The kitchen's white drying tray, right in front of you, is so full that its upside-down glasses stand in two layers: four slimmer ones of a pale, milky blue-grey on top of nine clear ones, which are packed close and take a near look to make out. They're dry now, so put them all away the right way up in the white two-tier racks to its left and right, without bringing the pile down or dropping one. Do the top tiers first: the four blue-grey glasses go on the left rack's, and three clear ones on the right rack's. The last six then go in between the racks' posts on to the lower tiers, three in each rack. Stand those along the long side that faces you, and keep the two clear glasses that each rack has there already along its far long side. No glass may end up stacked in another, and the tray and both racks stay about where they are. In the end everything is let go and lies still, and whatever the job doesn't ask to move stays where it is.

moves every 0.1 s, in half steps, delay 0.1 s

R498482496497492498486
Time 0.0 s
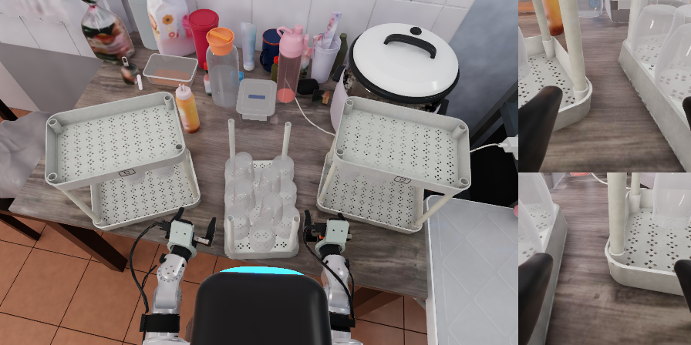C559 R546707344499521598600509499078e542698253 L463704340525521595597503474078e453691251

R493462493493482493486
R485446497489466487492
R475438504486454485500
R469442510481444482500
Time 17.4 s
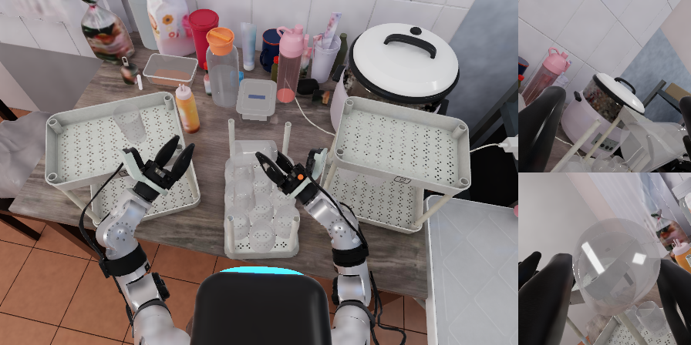C559 R503643350429469564536562570051e551680286 L465640351557469576550440438073e446676283

R488454486480494555490e435528495 L546500452502538445500
R487462488481494550490e431524493 L544498463502534452500
R487464491482496549490 L541494470502530460500
R485474494488496538490 L538492485501524471500
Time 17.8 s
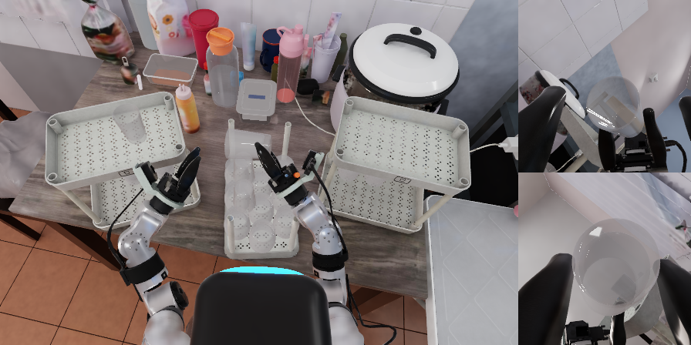C559 R501636350441456568512578561051e540685285 L473640344558449564515430430073e454683280

R479480492492496531490 L536494494501518478500
R480488490497496518490 L526496499500510490500
R483494490500496507490 L517496497501506496500
R484496488504494498490 L510498497
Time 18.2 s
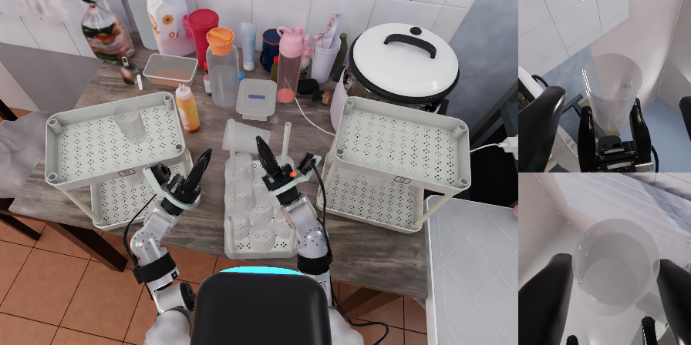C559 R500633350450451571497583556051e533686284 L477639343556442559501429430073e459684281

R484496488504494498490 L510498497
R484496488504494498490 L510498497
R484496488503494500490 L510498497
R487496491 L507498497
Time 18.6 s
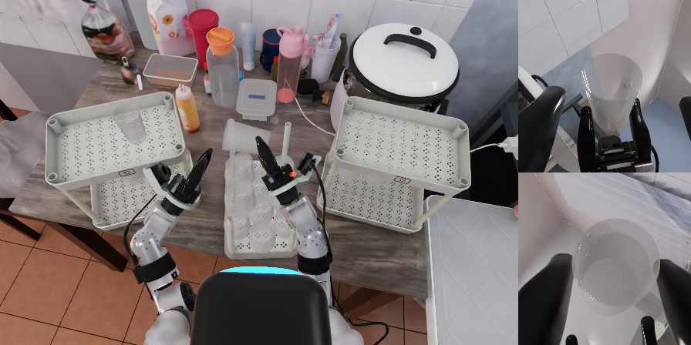C559 R500633350450451571498583556051e533686284 L477639343556442559501429430073e459684281

R491496491 L504498498
R496498495
hold
hold
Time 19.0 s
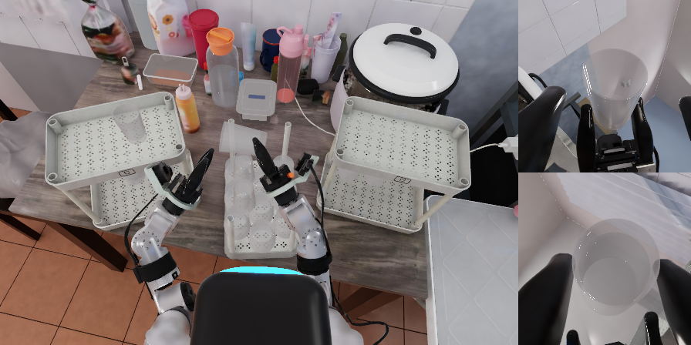C559 R499633349448450570497582557051e533686284 L477639343557442558500429429073e459683281

hold
L521490515500502500500
L541480529500504500500
L552478537
L549486538496502502500
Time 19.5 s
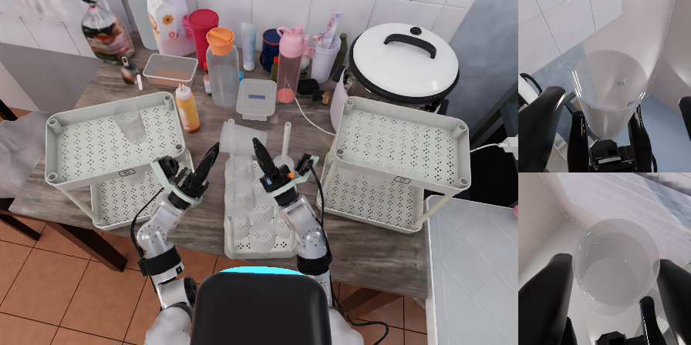C559 R499633349448450570497582557051e533686284 L482635345558440556497430428073e461682284

L536492528
L525496520
L515500513
L510500507
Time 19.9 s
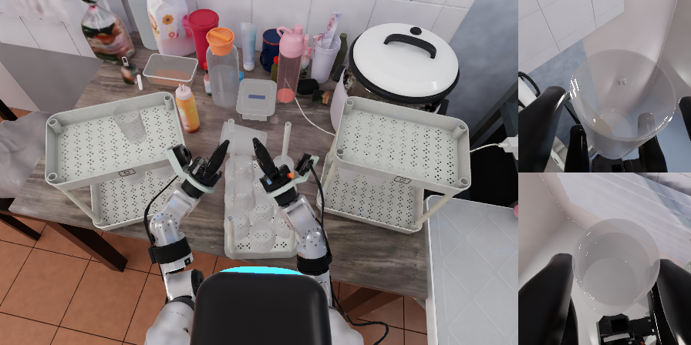C559 R499633349448450570497582557051e533686284 L488633349558441556496430429073e464679287

L507502505498498503467
Re488500499 L503502502499498502467
Re488500499 L503500502500498503481
L502500501500500503484
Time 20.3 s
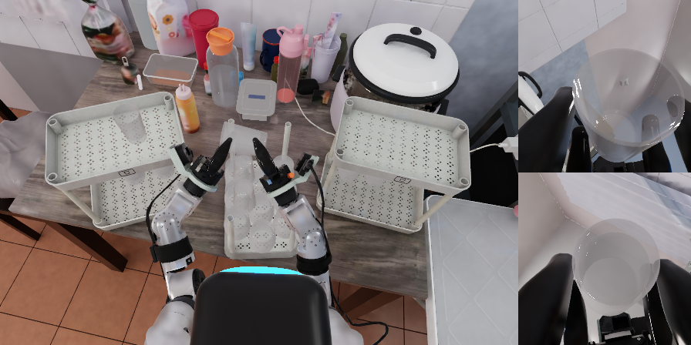C559 R499633349449450570497582557051e532686284 L489633350558442557497429430058e464679287

L502500501502500501484
L502502501500500500484
R497500500501500498514
R497500500501500498514
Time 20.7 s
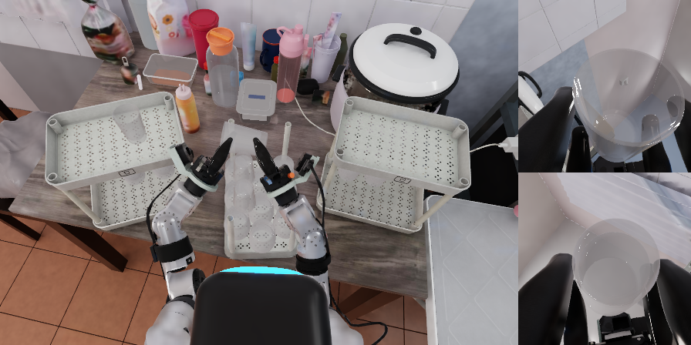C559 R499633349449450570497582557052e532686284 L489633350558442556497429430058e465679287

R497500500500500500510
R500500503
hold
hold
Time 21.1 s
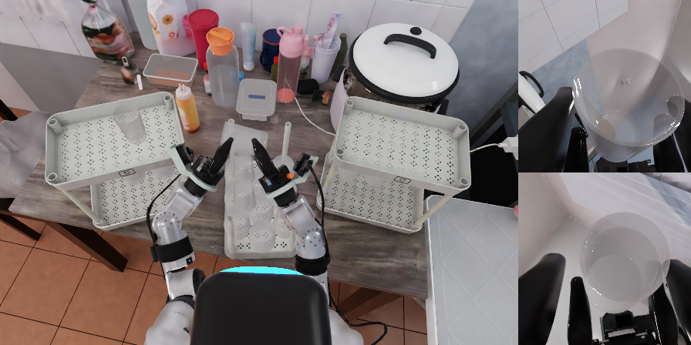C559 R498633348448449569496582557063e531686284 L489633350559442557498429430058e464679287

R517512487 L476496503
R530524472 L452492505
R531524463502500497500 L437490512499496512490
R527516465505498493500 L437490516497492522490
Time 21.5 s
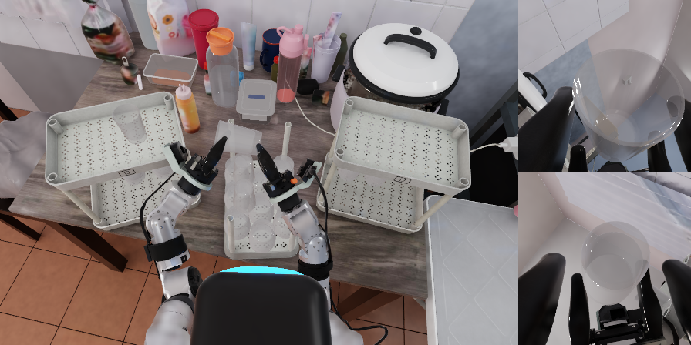C559 R501636346449451570497583556063e533688282 L485633351559444557500428430058e461677288

R512514477505498479500 L447494523495488538490
R503518485506500467500 L455500529493484547490
R487520493509500453500 L458506534490480555490
R478520499512500445500e533478523 L461510534489478556490
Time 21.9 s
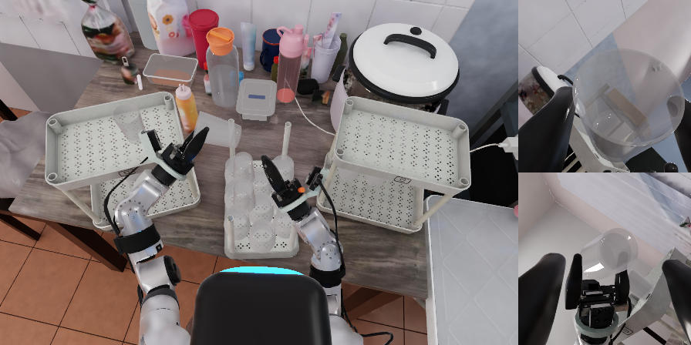C559 R504639343442456569510580559063e539689280 L475631355566460563523430432058e450669291

R472526505513500438500e531470529 L457508533490476555490
R473536510509500435500 L454508531492474556490
R479542512508498434500 L449508527490472555490
R479548509503494434500 L445508522490470555490
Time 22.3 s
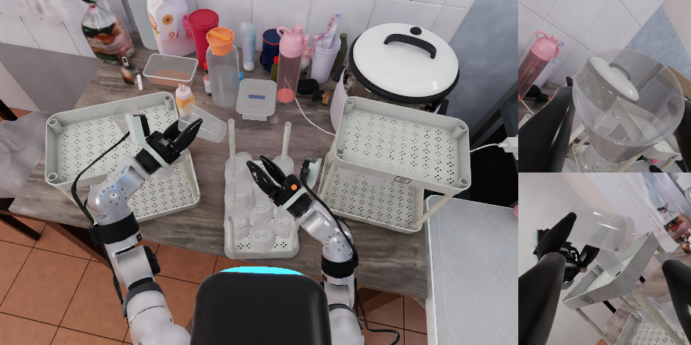C559 R499642343428475565537565566063e545683285 L469632361566487574555441441058e443658292

R488556506500490434500 L442508520487468552490
R495560504498488434500 L437506519486468554490
R503560500495486435500 L436506518484470553490
R506556495494486437500 L434510517482470553490
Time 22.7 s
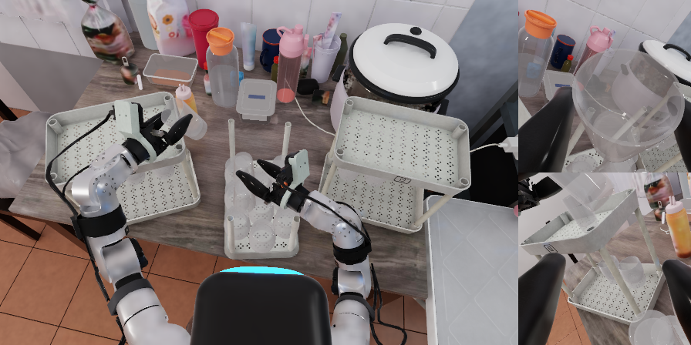C559 R496650343419506559555544571063e552674291 L460632364553513584580461455058e440647292

R511552491494490437500 L436518518478470551490
R514548490497492436500 L436524518477470550490
R512548494498494437500 L441534514480472542490
R512546497500494438500 L447540509484476536490
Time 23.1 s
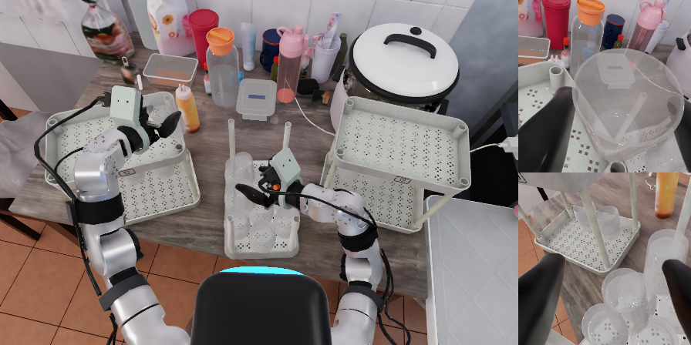C559 R496658341424539552562520576063e554663295 L452634367533536587594485470058e441637293

R508548503499498450500e497452510 L462542505490482525490
R503548510500500463500e501464506 L473538503494488518490
R501530508497502483500 L483522503499492509490
R498510506 L489502502502494504490
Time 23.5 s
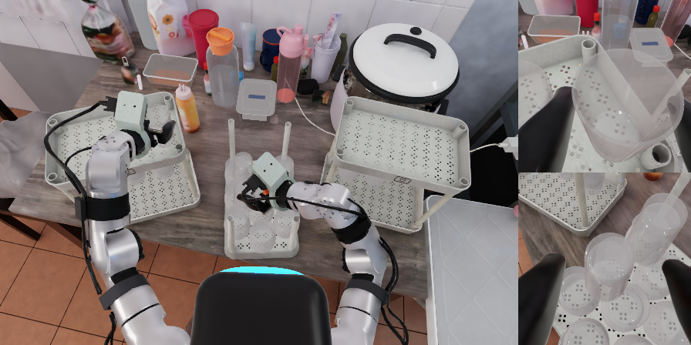C559 R496667341438560550563499578063e553655297 L448643367520548586598497478058e441638293

R504494508 L490492500
R504488508 L488492499
R504488508 L490492500
R504486508502502504500 L489492502
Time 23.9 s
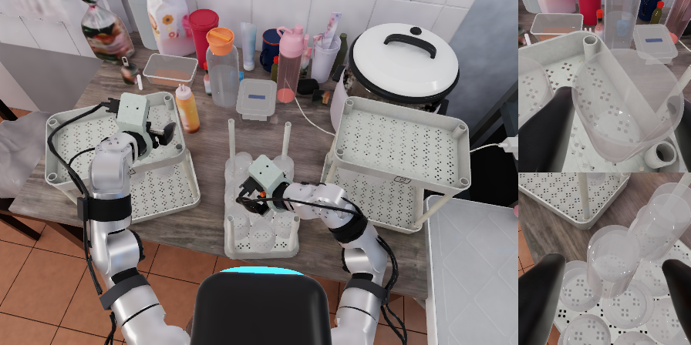C559 R496669341439562549562499578063e553655297 L448644367519548586598499479058e441638293

R504488505 L490494500
R504492505 L493496500
R503496502 L496496499
hold
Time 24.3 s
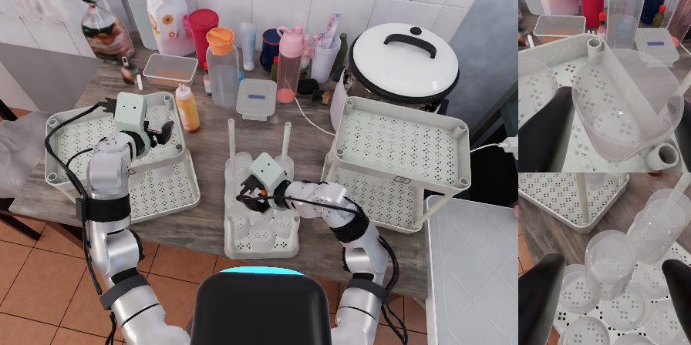C559 R496668341438561550563500578063e553654297 L447643368518547586598498480058e441638293

hold
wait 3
R491520506 L503508500
R483540513 L506516499
R478552517 L508522499
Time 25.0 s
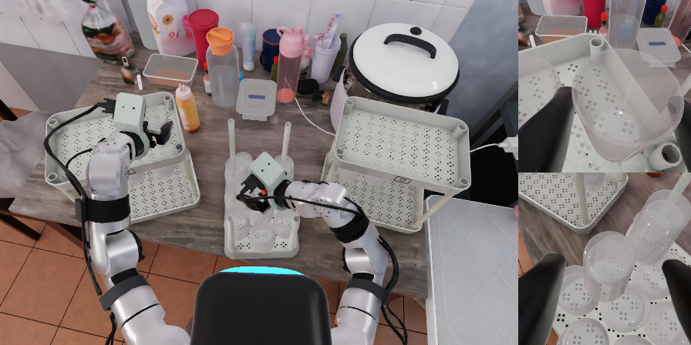C559 R496669342438560550563500578063e553655297 L446644367517547587598499481058e440639293

R478554517 L513522499
R482544514 L513520499
R485536511 L510516500
R490522507 L510510500
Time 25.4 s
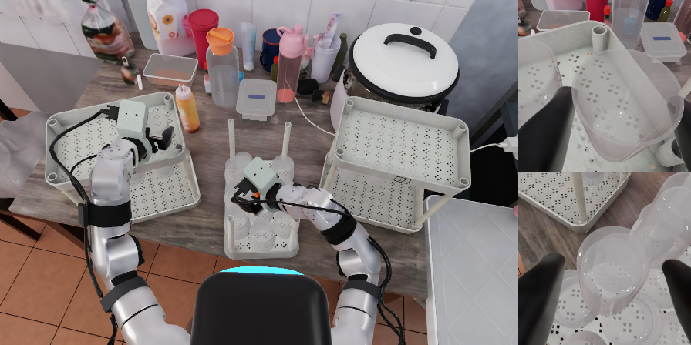C559 R492677345438560550563500578063e551659297 L446648367516547587598500482058e440643293

R492516504 L509506501
R494510501 L509502501
R496508499 L509502501
R497506498497500500472 L509502501501504498514
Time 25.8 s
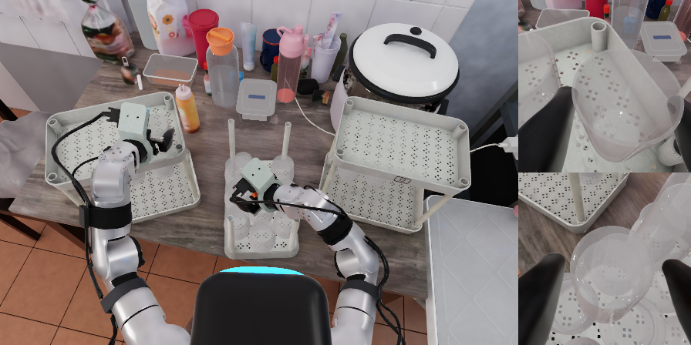C559 R492679346438560551563499578063e551660297 L446649367516547587598500482058e439644292

R498506496497500500472 L509502501500504497510
R498506496497500500484 L509502501500504497506
R498506496497498500486 L506506499
R498504496498498499486 L506504499
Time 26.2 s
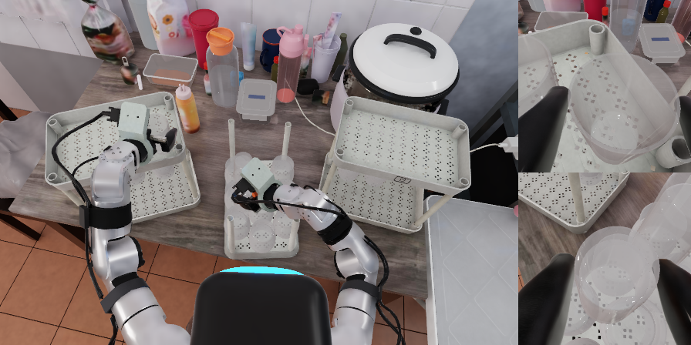C559 R492679346438560550563500578050e550660297 L446649367517546587598499481067e439644292

R500504497498500499486 L504502501
R500488497 L499488487
R498470499499500502490 L496474475
R500450500500500514490 L496460465
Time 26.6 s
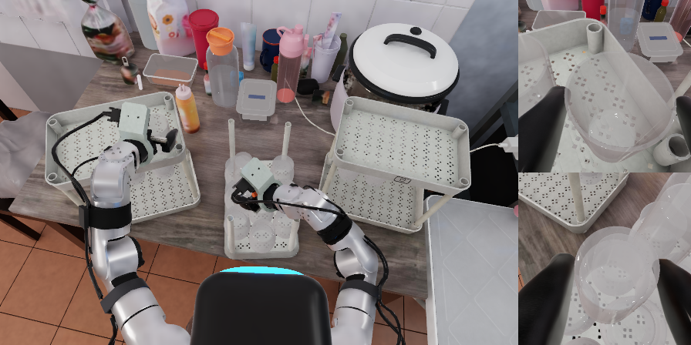C559 R492679345439561550563500578050e550660297 L447648366518547587598499480067e439644292

R498430503501502530490 L493454461
R499422509503504544490 L495456462502500497500
R500424510503504554490 L497458463502502494500
R503430510505504558490 L510462473507510483500e481490482
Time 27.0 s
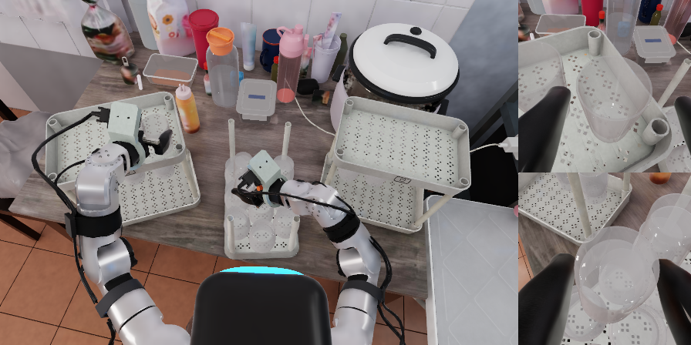C559 R492671346431552550564512576050e552660297 L446641360519546587598498480067e437641290

R501428508507504559490 L520466480513516472500e480502480
R503426510509506560490 L540472489519526460507
R506424509509508560490 L551472494524530453507
R508422506509510560490 L557472496528532447500
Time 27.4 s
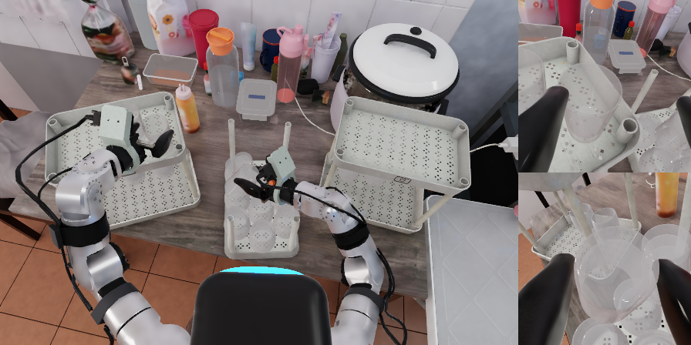C559 R494664348421528554561533572050e555667293 L450636357534536587594483470072e434643288

R512420504509510560490 L561472494530532445500
R517418504509512560490 L558474487529530442500
R519416501508512557490 L556476483526528443500
R518416498505512558490 L551486473520526441500
